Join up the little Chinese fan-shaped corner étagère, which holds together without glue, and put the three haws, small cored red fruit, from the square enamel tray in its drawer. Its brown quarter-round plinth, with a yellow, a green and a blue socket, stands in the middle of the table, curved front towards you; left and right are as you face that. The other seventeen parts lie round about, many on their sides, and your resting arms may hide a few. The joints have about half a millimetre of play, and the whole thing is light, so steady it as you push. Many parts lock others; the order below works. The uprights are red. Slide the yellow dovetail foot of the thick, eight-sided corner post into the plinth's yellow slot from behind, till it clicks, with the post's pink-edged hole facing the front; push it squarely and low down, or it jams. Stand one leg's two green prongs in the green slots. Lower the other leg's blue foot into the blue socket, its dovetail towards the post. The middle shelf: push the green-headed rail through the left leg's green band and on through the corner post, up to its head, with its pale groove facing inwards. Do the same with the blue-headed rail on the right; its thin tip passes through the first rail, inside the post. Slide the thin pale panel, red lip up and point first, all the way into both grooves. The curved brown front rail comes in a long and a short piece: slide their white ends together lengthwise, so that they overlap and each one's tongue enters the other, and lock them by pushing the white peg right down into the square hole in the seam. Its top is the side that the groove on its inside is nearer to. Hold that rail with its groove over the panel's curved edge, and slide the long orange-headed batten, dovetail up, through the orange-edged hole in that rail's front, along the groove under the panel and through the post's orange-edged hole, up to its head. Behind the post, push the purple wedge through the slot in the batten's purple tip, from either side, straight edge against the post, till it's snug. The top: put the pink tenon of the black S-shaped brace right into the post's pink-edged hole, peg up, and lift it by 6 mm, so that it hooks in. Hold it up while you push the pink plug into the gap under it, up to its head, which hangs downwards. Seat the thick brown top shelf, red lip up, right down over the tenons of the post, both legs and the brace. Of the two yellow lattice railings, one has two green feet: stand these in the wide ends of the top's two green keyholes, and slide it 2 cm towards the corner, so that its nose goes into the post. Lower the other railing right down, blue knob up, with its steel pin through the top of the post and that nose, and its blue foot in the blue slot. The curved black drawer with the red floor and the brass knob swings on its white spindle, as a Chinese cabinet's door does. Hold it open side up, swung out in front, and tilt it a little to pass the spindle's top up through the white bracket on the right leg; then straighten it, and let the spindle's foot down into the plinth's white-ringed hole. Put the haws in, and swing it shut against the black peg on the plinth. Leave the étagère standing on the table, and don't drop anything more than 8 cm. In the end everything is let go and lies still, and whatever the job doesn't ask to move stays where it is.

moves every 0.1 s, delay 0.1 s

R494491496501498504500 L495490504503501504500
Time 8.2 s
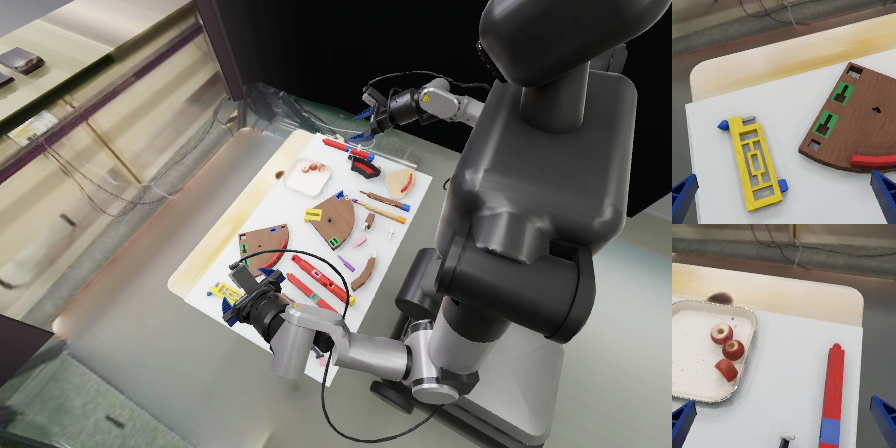C559 R516689455420558518524502597102e628645406 L442692317443558558571500570102e546657267

R489483493502496509500 L490480508505501508500
R484473489503494514500 L485471510508501512500
R482469487504493516500 L482463514510502516500e495495482
R483465489504494517500 L481460512511500516500e494494479
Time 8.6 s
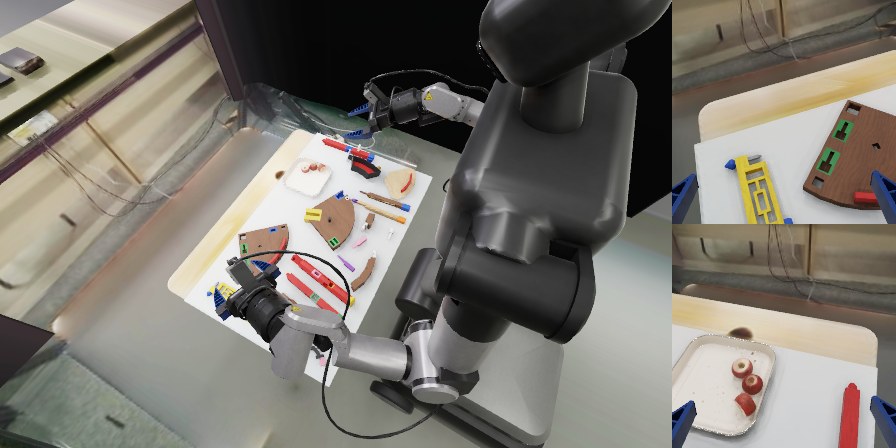C559 R510680451411544514517502599102e629645406 L437682321437543564572504569102e546657266

R486464491504495517500 L485464508510501515500
R491462495505498517500 L485462505511499515500
R494460497504499518500 L484459502511497515500
R498457501504501519500 L484456498512496514500e495499499
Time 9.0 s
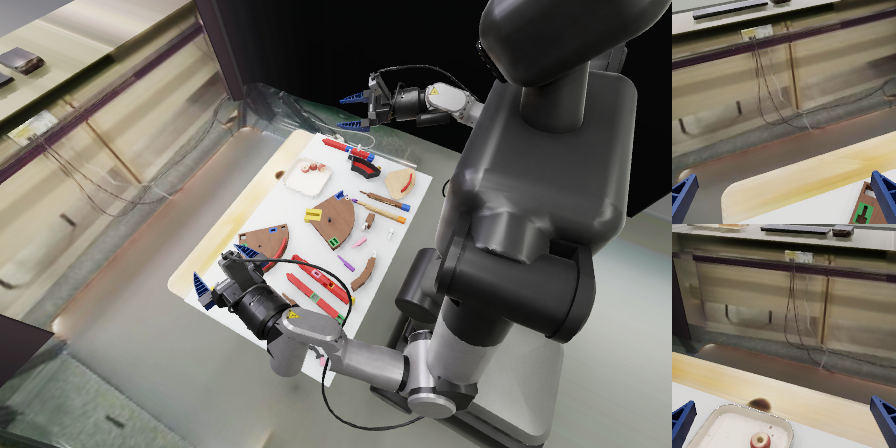C559 R505663447402518510510498600102e630645404 L430666324429517568570510570102e544656262

R501457506504503519500 L484457493513495513500e494500501
R506458509503505519500 L485460489513495512500
R509458513502506518500 L485460487515494511500
R513461519501509517500 L486462485516494510500
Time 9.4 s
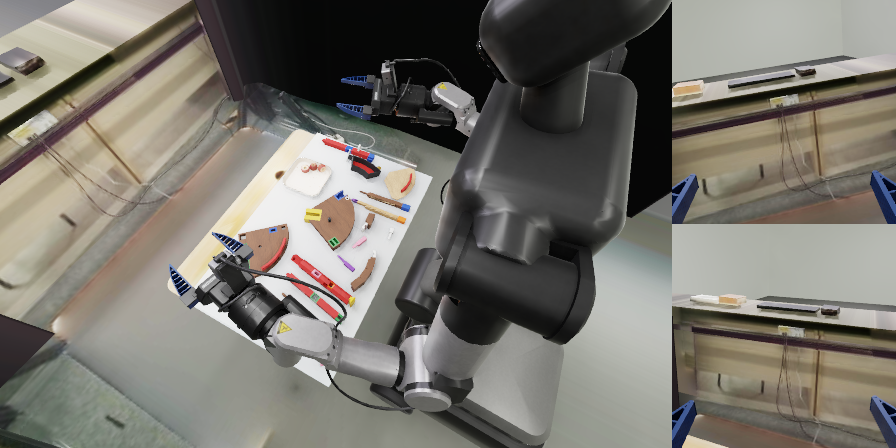C559 R506645449401490514514495599102e625650394 L424648321424491564563509577102e543656265

R516463524500511517500 L487465484518495508500e493503522
R519473526498512514500e492504486 L491472490517498504500e491501512
R520481528497512511500e497502491 L495478496516502502500
R515492521497509506500 L498484500512503502500
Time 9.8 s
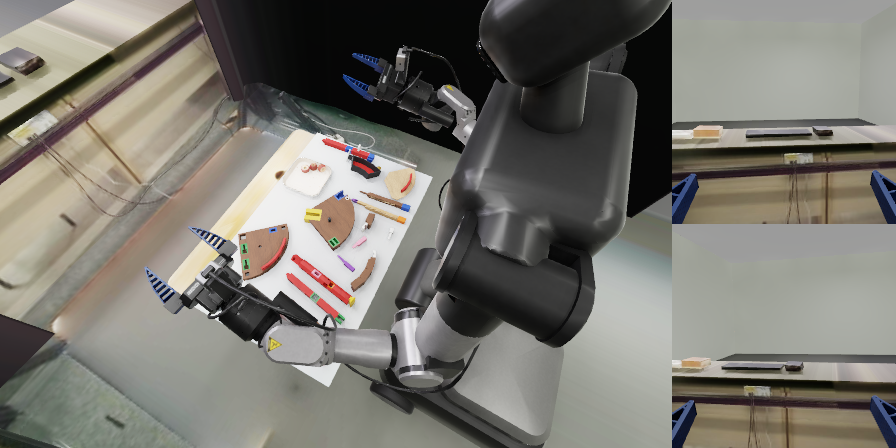C559 R512631459409469529530501595102e620653386 L420635316423469556560496580102e540658273

R510506520492509502500 L498482501513504500500
R507518523488510499500 L500478504516506500500e492498500
R499528514487507494500e522492513 L497480506517506497500e491498497
R491533506486503490500e533486530 L494486507515505494500
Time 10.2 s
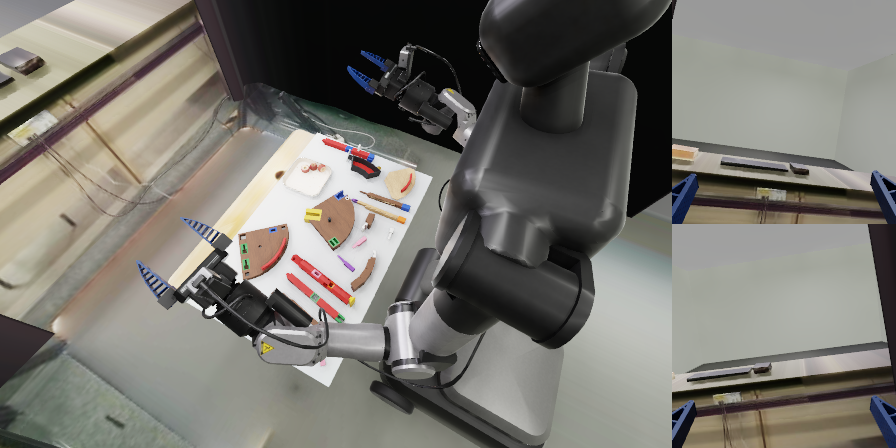C559 R516635468415473545543514589102e621653385 L420627317426457553565479573102e537658276

R490525498492500491500 L496490506509503496500
R489522494494499491500 L493500510505503492500
R485529492490498488500 L488509516505504486500e492496482
R487522491493497490500 L492507514502503490500
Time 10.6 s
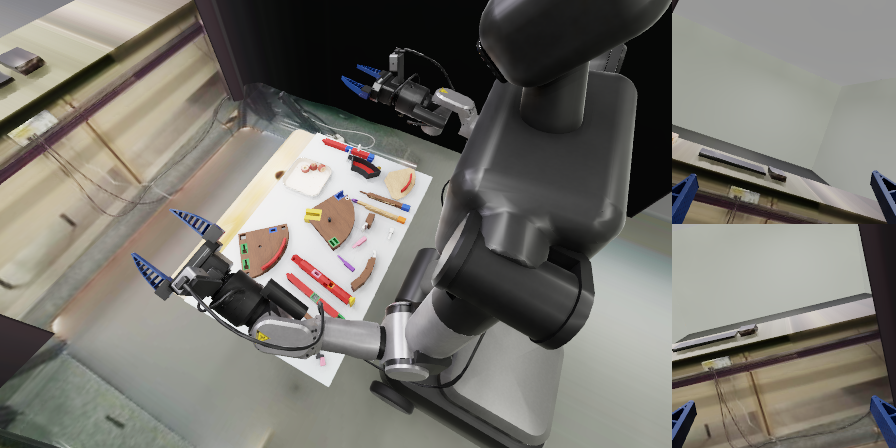C559 R513646469414491550547522585102e630647397 L416626320424459550564461566102e535657274

R486522486494496489500 L495513517499503490500
R484526484491496487500 L493520521498503485500
R486518485495495490500 L496515518497503489500
R487516484496495490500 L500517519494504490500
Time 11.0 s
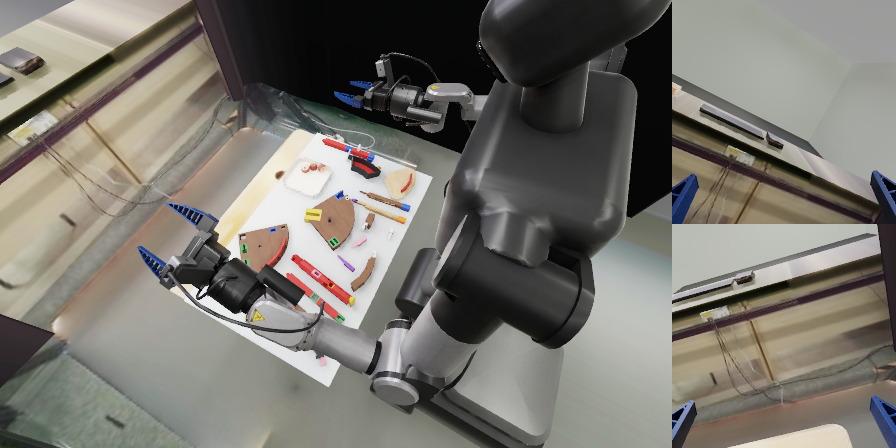C559 R508656465412511546548524585102e635633419 L413631327420473553559449563102e530654265

R486522481492495487500 L499525522493504486500
R488514484496495490500 L501518518494503491500
R489511483497495490500 L504518519492504492500
R489519478493494486500 L505524522491505488500
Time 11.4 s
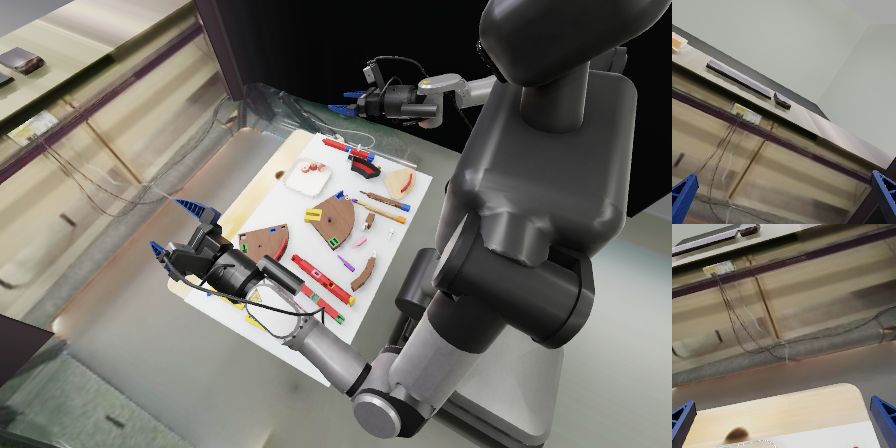C559 R503664458413529540547524585102e630624431 L413640334419490558553445565102e522646254

R490509483496495491500 L505516517493504492500
R492507483497495491500 L508517517492504492500
R494516476494494486500 L511524520489505488500
R494506484497495491500 L508514514492504493500
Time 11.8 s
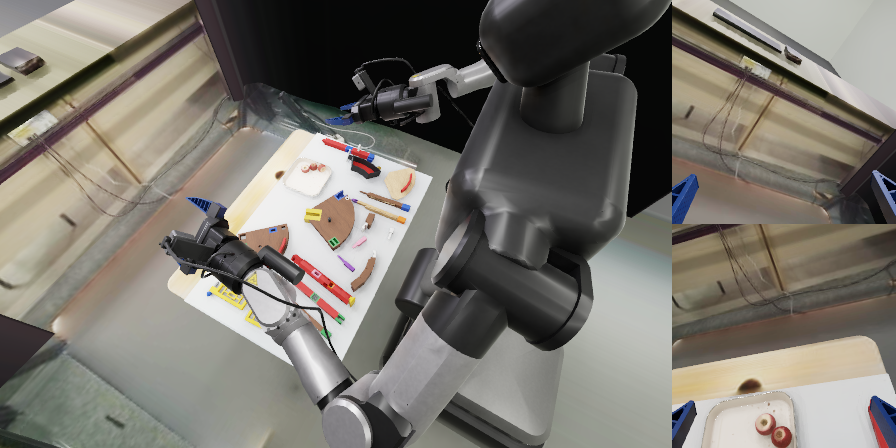C559 R501671450417547530545525586102e622615439 L415649341422510562548445569102e511634247

R495503485498495491500 L510513512491504493500
R498511478495494485500 L514523514488505489500
R498506475495492483500 L518522515486507489500
R500503477496493484500 L519522513486507489500
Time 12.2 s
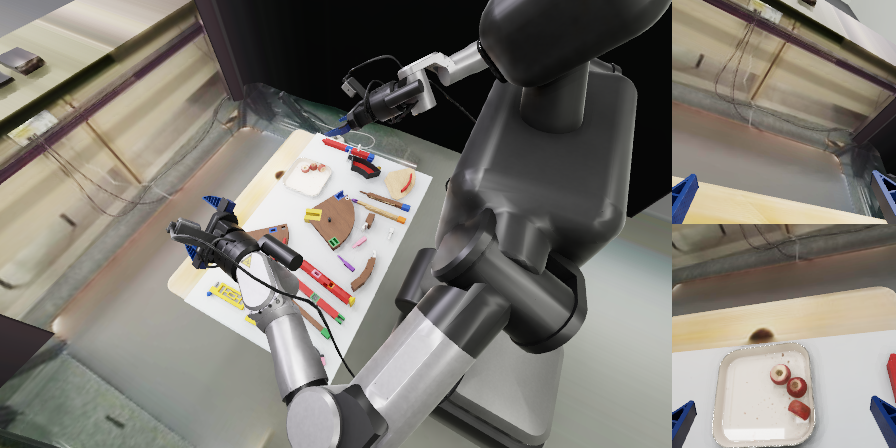C559 R500676441426564519542523588102e613607444 L420657346430530564545449573102e501620245

R503500481497494484500 L520520509485507489500
R506499481496494483500 L522518507485507490500
R507495485497494483500 L523515504486506490500
R509493486497495483500 L524515502485506490500
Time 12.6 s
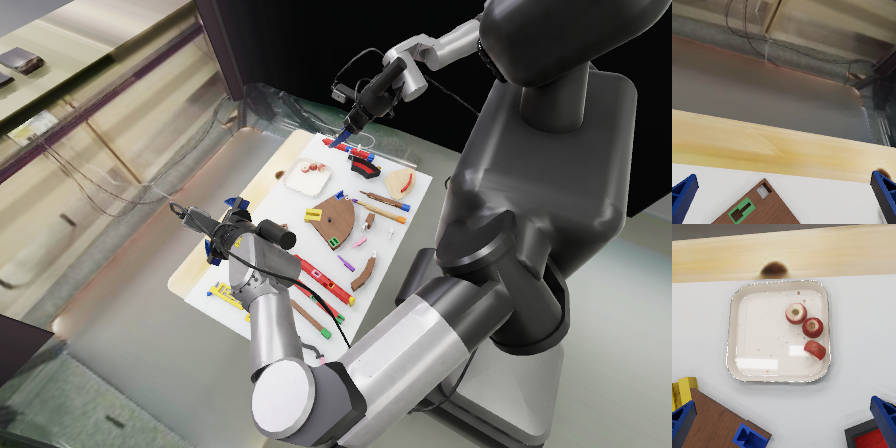C559 R504678432444582508539518590102e603600447 L429667349443555561544457579102e492606249

R511490486497495483500 L524511498485507490500
R513488488498495482500 L524508497486507490500
R515483491498496482500 L524505493485506491500
R516480491498497482500 L525504492485506491500
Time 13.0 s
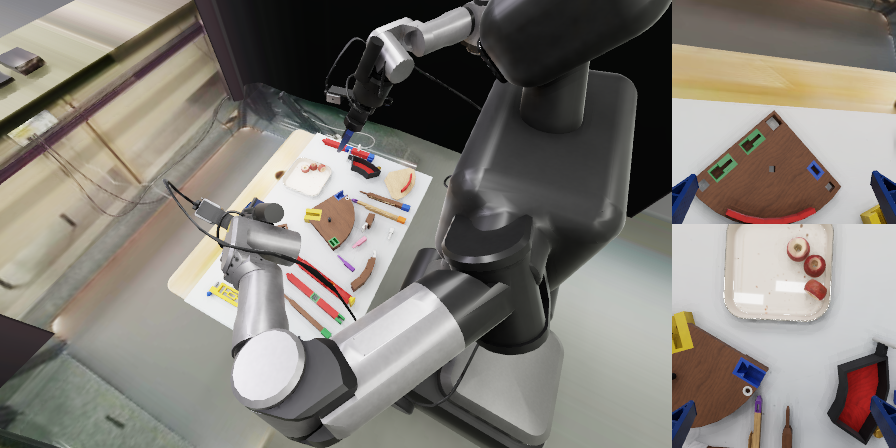C559 R511674426469595501537512592102e593596447 L440673348459575551546468583102e488596254

R516476495499498482500 L525500490485507490500
R517474495500497482500 L525499488485507490500
R514476498500498486500 L524494486486506491500
R511479499500499488500 L525492484485506491500
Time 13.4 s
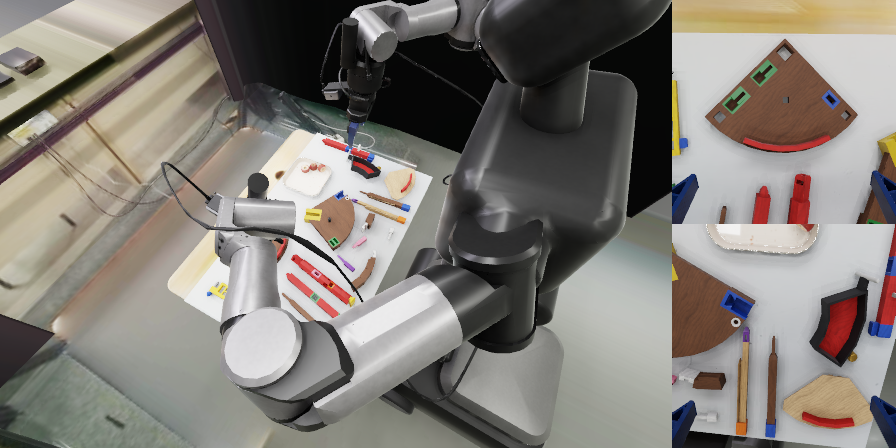C559 R520665424495600499536503593102e583592445 L451674342475590536550480584102e486591258

R505488500500500494500e489485497 L524488483485506491500
R499496499e496486499 L523485484486506491500
R500499503 L512489491492503495500
L509489493493502496500
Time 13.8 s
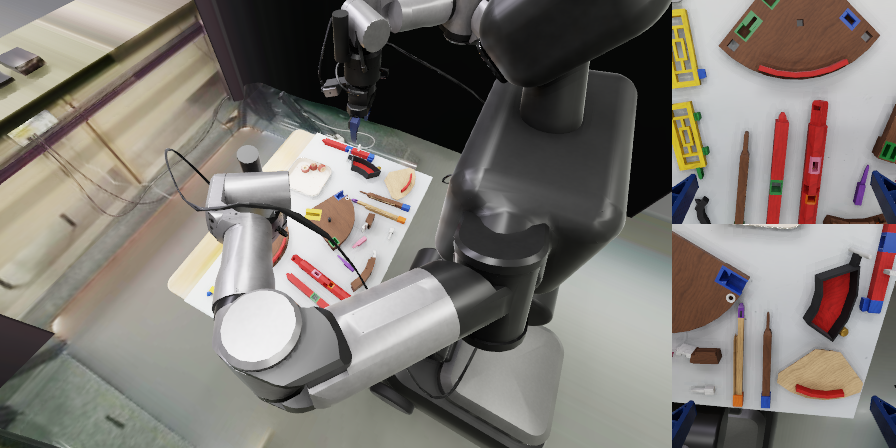C559 R522661423503600498535501593102e579588444 L461670335490598518555491583102e484587262

L512488489492503495500
L511487492493503495500
Re499492500 L508489493494502496500
Re499491500 L504493496497502498500
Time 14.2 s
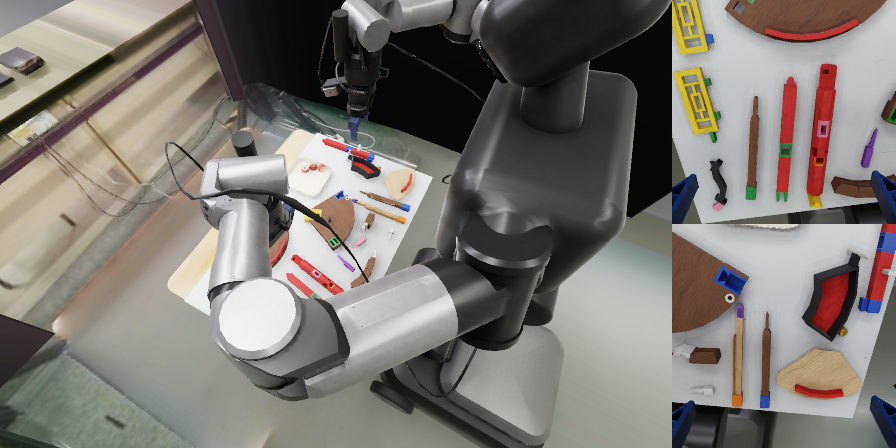C559 R522661423503600498536501593102e579587444 L466666330497600507557496582102e484585264

R500500502 L503494497498502499500
L504494496497501498500
L504494497497501499500
L503495498497501499500
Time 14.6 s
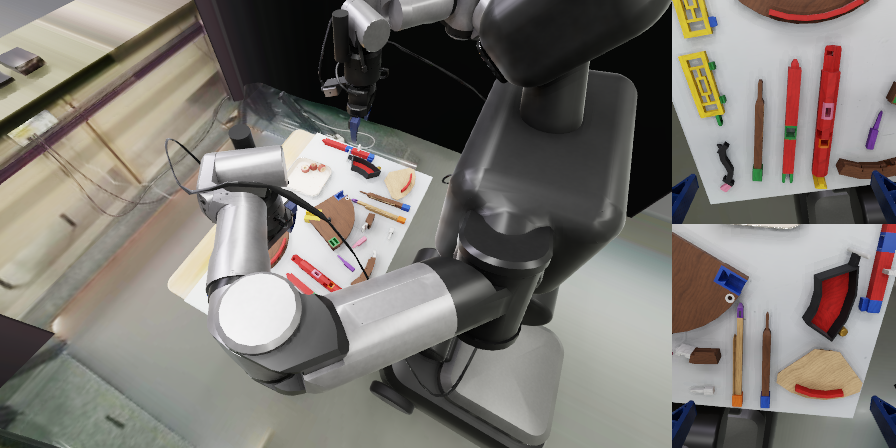C559 R522661423503600498536501593102e579585444 L467663329500600503558498581102e483584266

L504495497
L503495497498501498500
Re499493499 L503494497498501498500
Re499492499 L501496499
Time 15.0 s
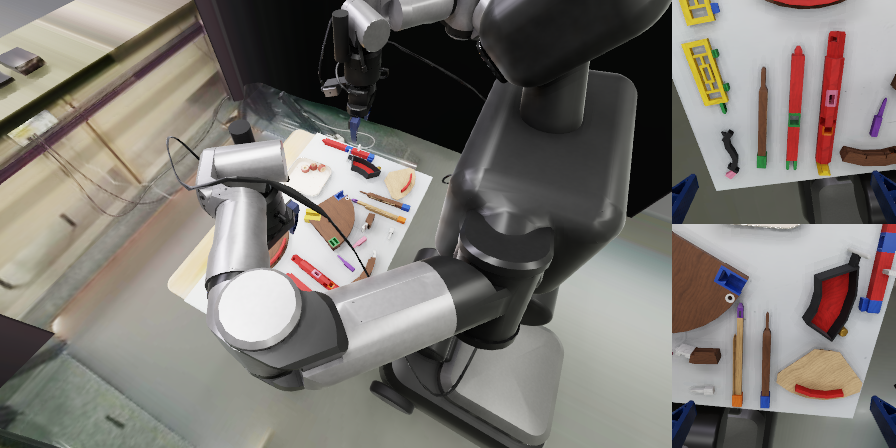C559 R522661423503600498535501593102e579585444 L469662327502600499559499581102e483584266

L501498500
hold
hold
hold
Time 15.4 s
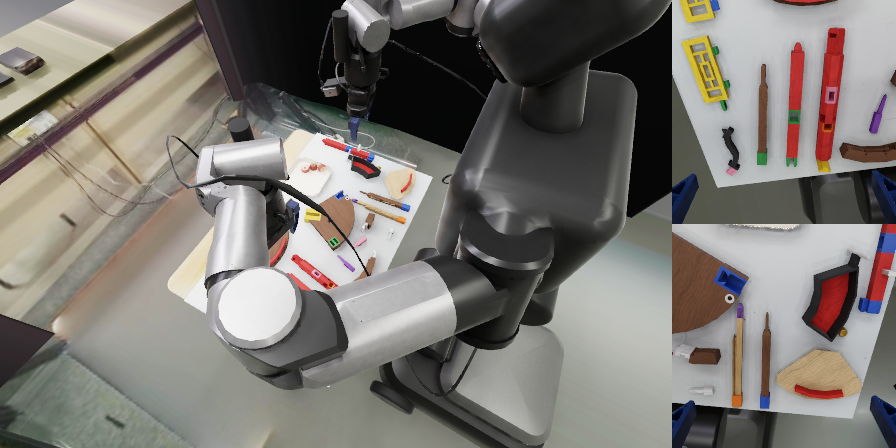C559 R522661424503600498535501594102e579583444 L469661327503600499559499580102e483584266

L507507498502501503460
L514515497504501507460
L521523494504502506460
L525527492503502504476
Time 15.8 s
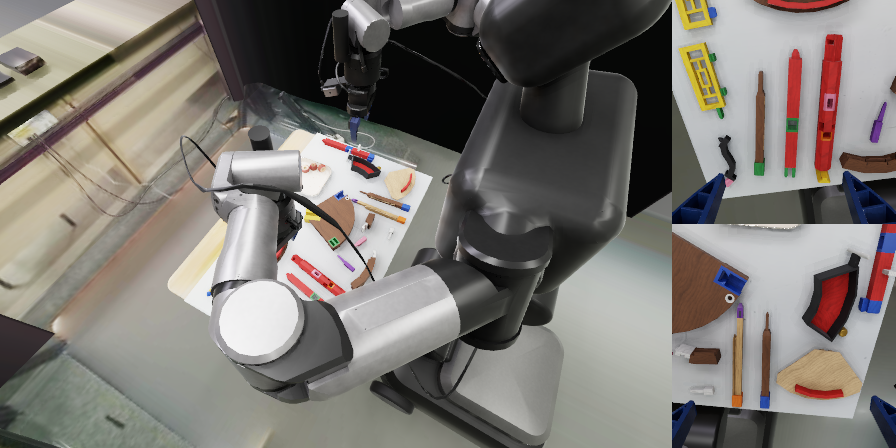C559 R522661424503600498535501593102e579583444 L472665327496600503560500580063e484584263

L526528491503501503489
L517518494
L516518494501501502500
L519524495502500504500
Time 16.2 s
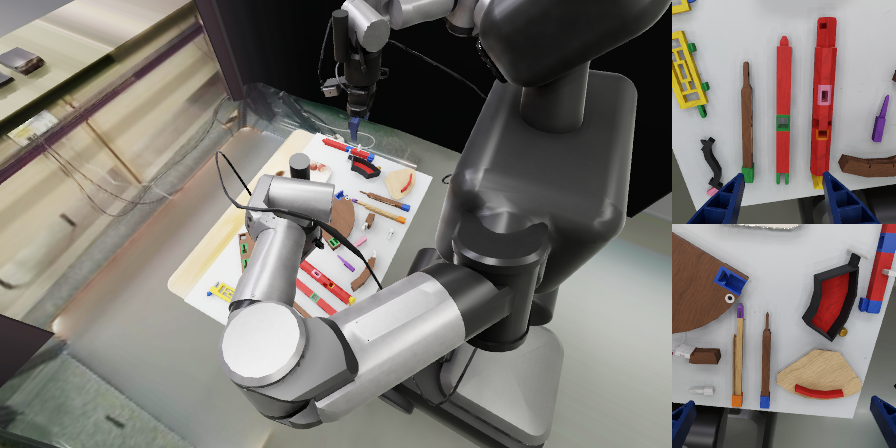C559 R522661424503600498535501593102e579583444 L480674325491599507561500579046e486587258

L527530492502501502500
L518519495
L517519495501501501500
L519524496502501503500
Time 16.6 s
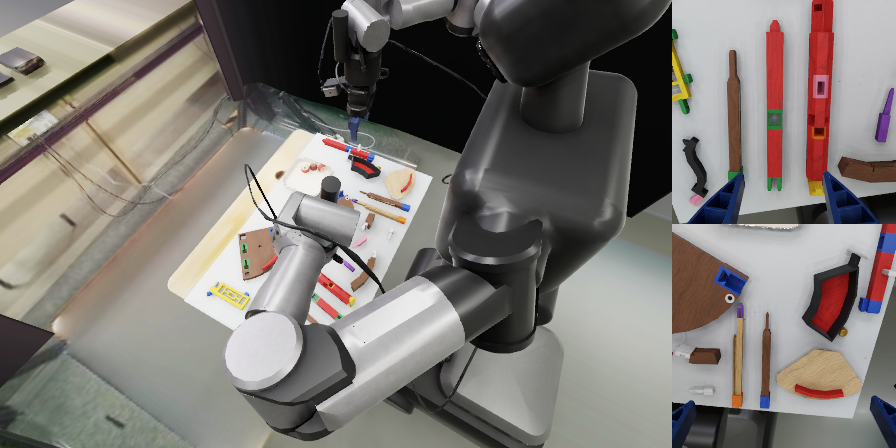C559 R522661424503600498535501593102e579583444 L487682323487599510561500579046e487592256

L528531493502502502500
L518520496
L518520496501501500500
L518525498503501502500
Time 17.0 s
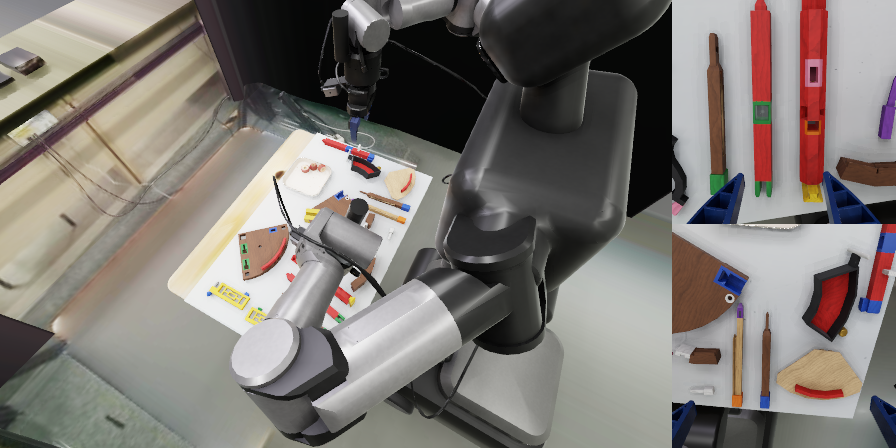C559 R522661424503600498535501593102e579583444 L494691321483598513562500578046e487599255

L526532494502501502500
L518521495
L516522496501501501500
L512525498502501503500
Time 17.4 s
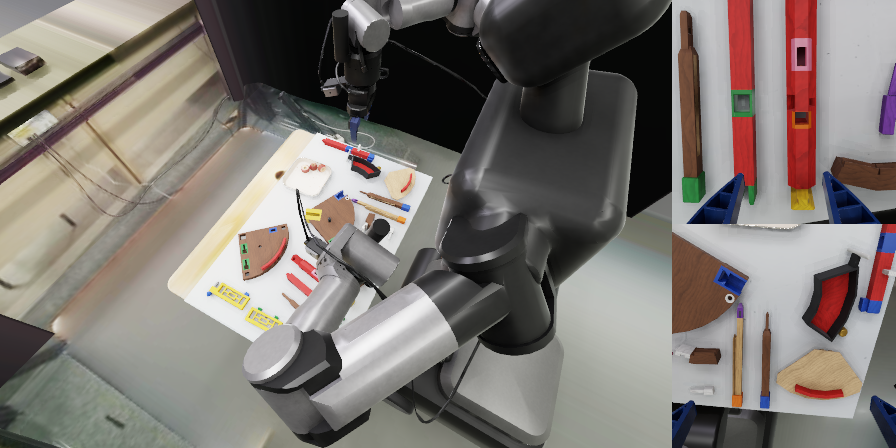C559 R522661424503600498535501593102e579583444 L501701320480597516563500578046e489608255

L517527495501501501500
L513522497501500501500
L509515498
L505512499501500501500
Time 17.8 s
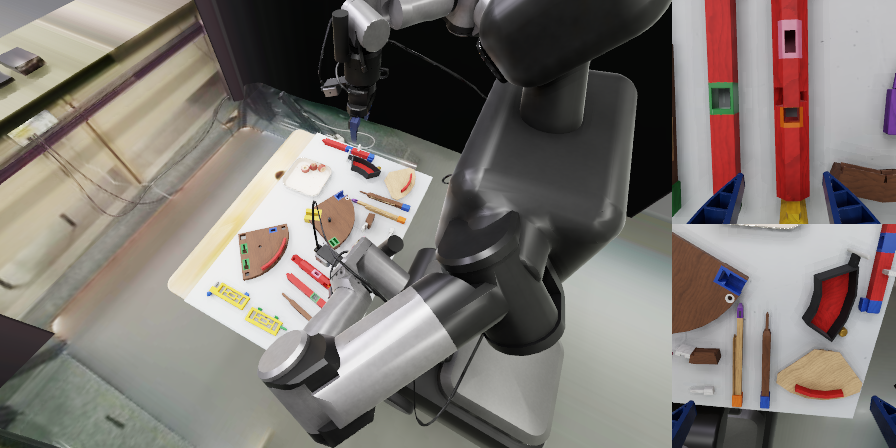C559 R522661424503600498535501593102e579583444 L505709320477595519563500577046e492616255

L502512500502501502500
L504512499
L503510499500500501500
L502508501
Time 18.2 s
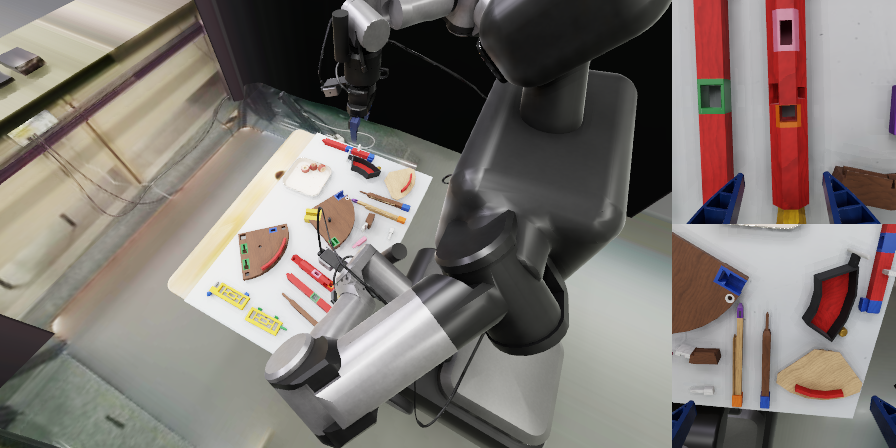C559 R522661424503600498535501593102e579583444 L505714320475595521564500577046e494619254

L503507500501500501500
L501507500
L503508500
L502506501501500501500
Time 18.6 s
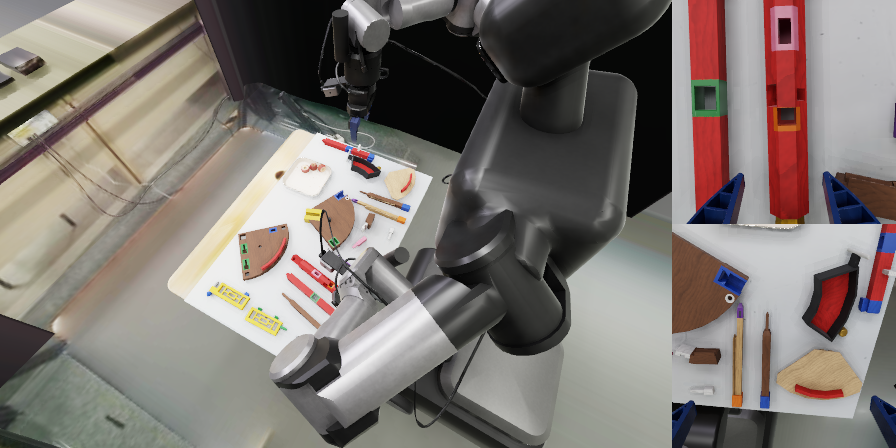C559 R522661424503600498535501593102e579583444 L506716320473594521564501577046e495621255

L502503500
L503502499
hold
hold
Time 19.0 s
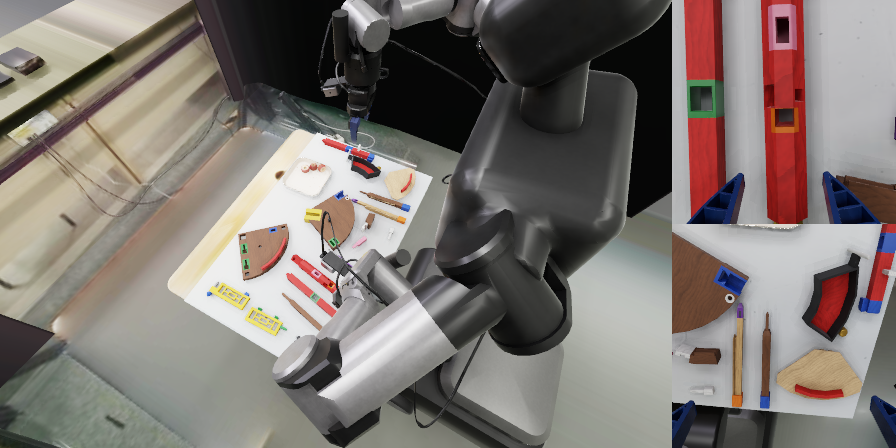C559 R522661424503600498535501593102e579583444 L506717320472593522564500577046e496623255

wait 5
L497507501500500500491
L495513503500500500491
L496513503500501500495
L497510504
L498506502
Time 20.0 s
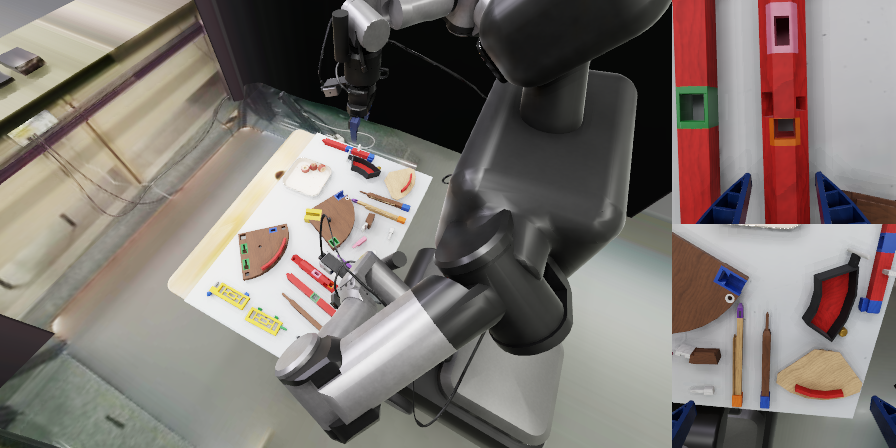C559 R522661424503600498535501593102e579583444 L505722321472593522564501577038e497624256

L499505502
L499505502
L499506502
L499506502
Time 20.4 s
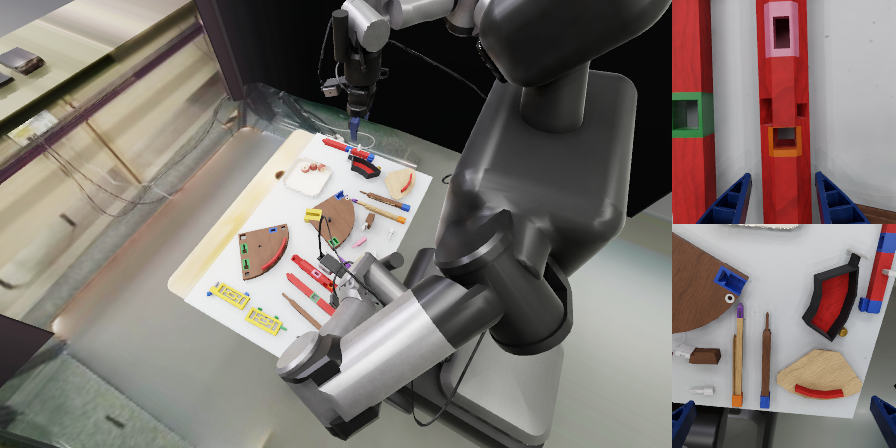C559 R522661424503600498535501593102e579583444 L504724322472594522564501577038e497625256

L499506503
L498505503
L499502502500500499463
L500500501500500499463
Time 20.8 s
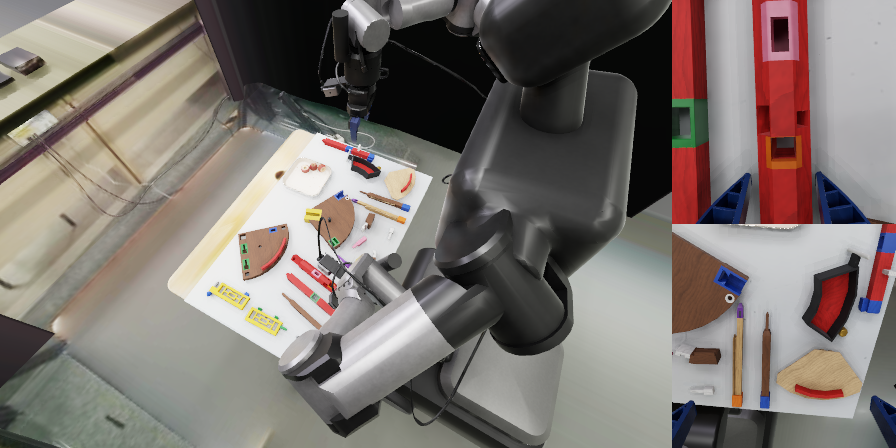C559 R522661424503600498535501593102e579583444 L503726322473594522564501577033e497626257

L500499501500500500473
L500499501500500500473
L499500501500500500473
hold
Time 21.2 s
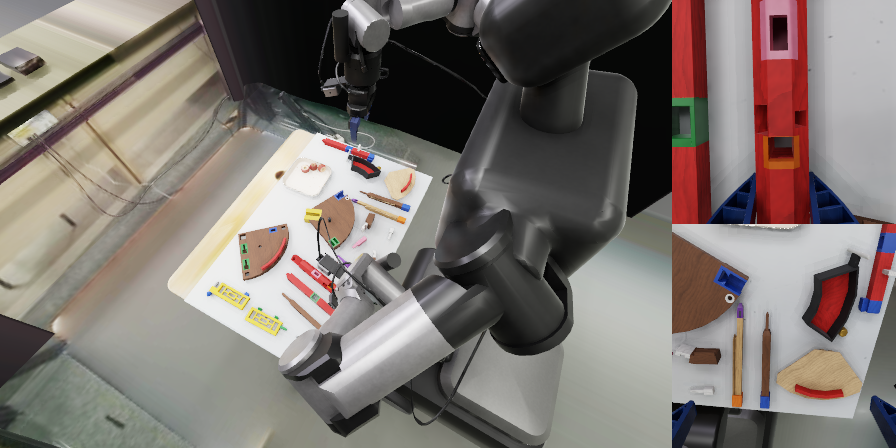C559 R522661424503600498535501593102e579583444 L503726322473594522564501577028e497626257

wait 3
R498500497499501504460 L500488501
R495500494498502508460 L500477502
R489501483498502510460 L495473508503501502490
R483502474497502512480 L492475513505501503490
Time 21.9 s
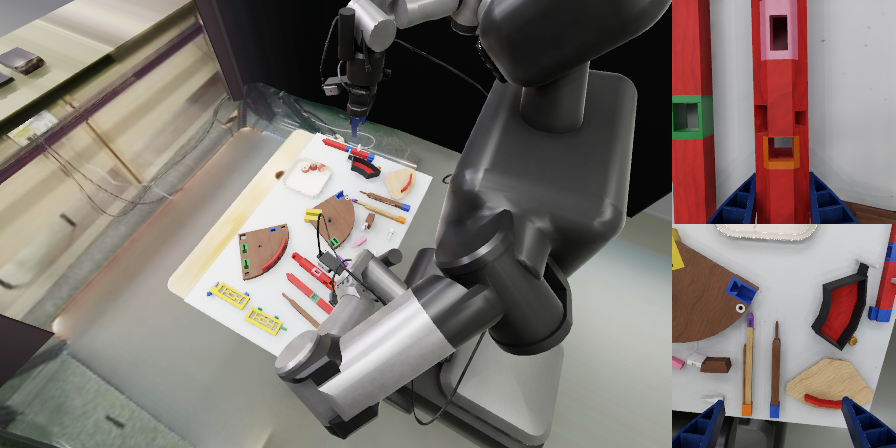C559 R520661422495600497538505593062e582583445 L504721323473594522564500577028e496624257

R487501476497501509492 L493482510503501503490
R489502479498501507500 L491484518505502505490
R483502476499501508500 L488483527509504506490
R482503472498500508500 L487482532511504507490
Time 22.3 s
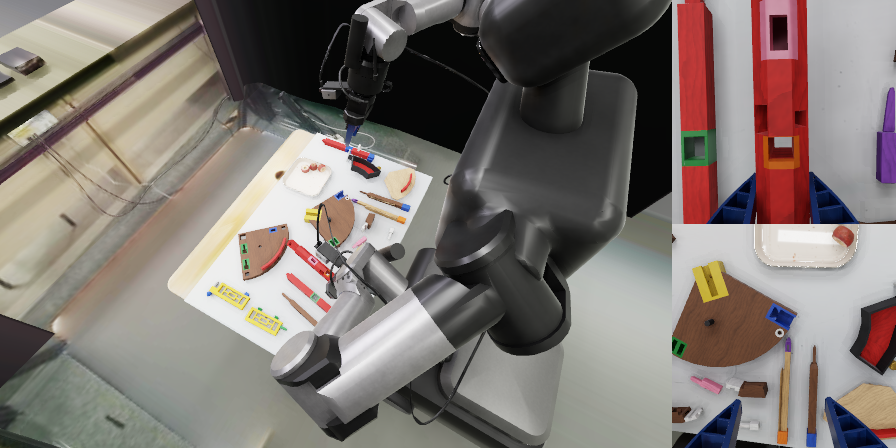C559 R513662413481598494540513591049e583584446 L500714329469590530566498575028e495623256

R482504471498500507500 L486484531511504507490
R481506471498501507500 L488485532511504507490
R482506471498500507500e488517495 L489487529510503507490
R482507471498500507500e488519494 L490487530510504507490
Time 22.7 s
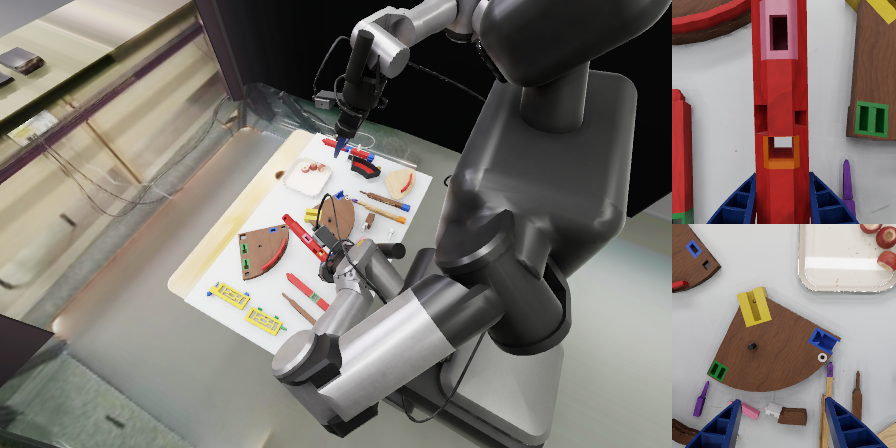C559 R505663402470595493539519590049e578588444 L495707342462581545571494570028e496624257

R481508470497501507500 L490487531511504507490
R483507472497501507500 L491487528510503506490
R482511475498501507500 L492487527510504506490
R479514474497501508500 L491485530511504508490
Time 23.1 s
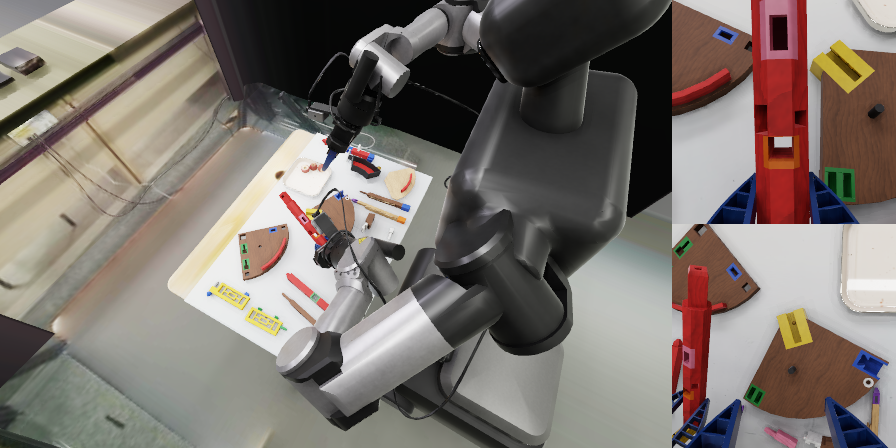C559 R496666392459591491539526588049e574594442 L491702354458569559576491565028e497627259

R483514476497501507500 L492488525510503507490
R487515484498501507500 L494487526510504506490
R487517488498501507500 L493484528511504508490
R493515491498501505500 L495486524510503507490
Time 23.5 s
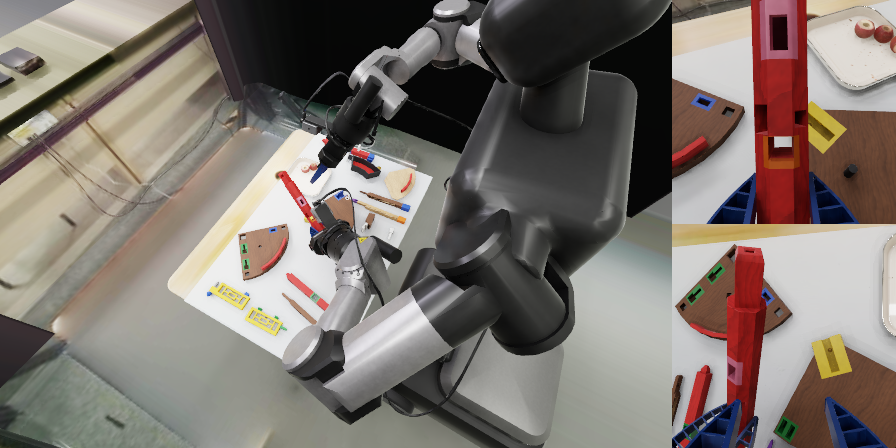C559 R488671385448585490537533587049e571601439 L487696366455554571580490559028e499630260

R498508495 L497489519509503505490
R501503497 L497489518508503505490
R500501497 L497489516507503505490
R500500497 L498492513506502504490
